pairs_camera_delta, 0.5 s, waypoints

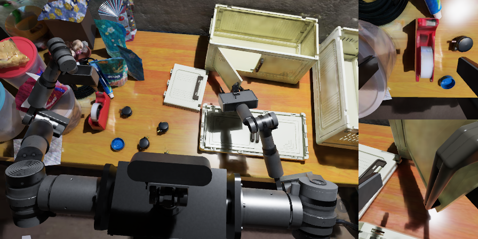R 240 -148 1239, -12 -58 81, 99 -12 6, 80. L -404 -133 1143, -1 36 93, 100 7 -2, 80. Camera 1236, 2 -35 -93

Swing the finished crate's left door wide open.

R: position x=-28 y=+8 z=-8 rotation rx=-0.9 ry=+0.3 rz=+1.5 grip=+1 | L: position x=+0 y=+0 z=+0
